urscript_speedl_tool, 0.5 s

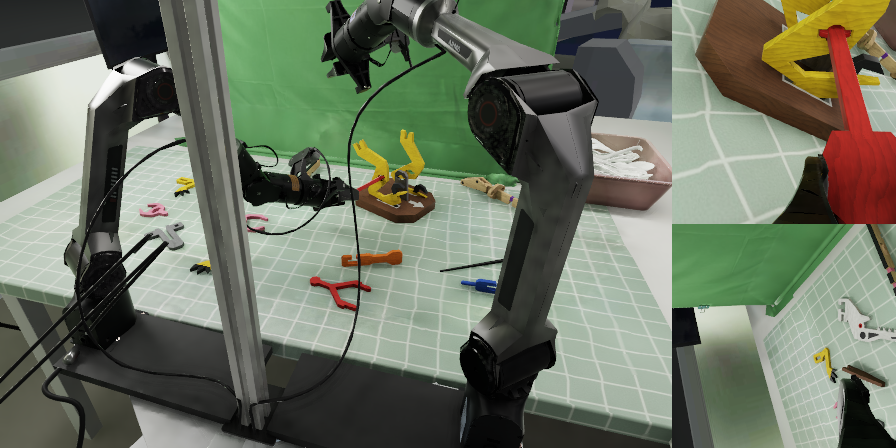R -6 167 787, -40 53 75, 36 84 -41, 23. L 22 449 823, 79 36 49, 60 -56 -57, 44. Camera 531, 0 54 84, 100 0 0

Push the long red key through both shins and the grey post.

speedl(in_tool([0.000, 0.000, 0.000, 0.00, 0.00, 0.00]), a=5) # right
rq_move(196) # right
speedl(in_tool([-0.004, 0.005, 0.002, 0.12, -0.01, 0.28]), a=5) # left
rq_move(255) # left
